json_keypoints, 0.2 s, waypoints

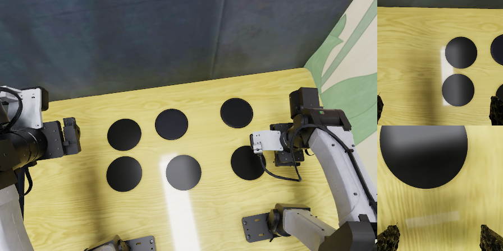R 201 -263 99, 4 6 -100, 99 -15 3, 71. L 275 269 317, 47 -1 -88, -3 -100 0, 94. Camera 67 22 824, 33 -6 -94, -18 -98 0
{"right": {"points": [196.7, -269.9, 218.8, 156.2, -256.5, 97.8, 246.0, -269.8, 100.4]}, "left": {"points": [219.2, 270.1, 423.5, 273.2, 211.6, 317.2, 277.0, 325.5, 317.4]}}

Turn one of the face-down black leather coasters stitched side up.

{"right": {"points": [198.4, -265.0, 194.5, 150.9, -266.2, 75.4, 241.2, -263.1, 73.6]}}
